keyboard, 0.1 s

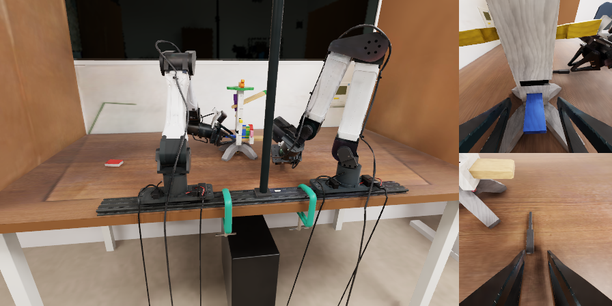R 198 354 858, -3 61 79, 100 -2 5, 34. L 9 300 976, 95 27 14, 13 5 -99, 70. Camera 378, 0 36 93, 100 0 0

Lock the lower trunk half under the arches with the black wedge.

R> a1 f1 w2 x1 L> d2 f1
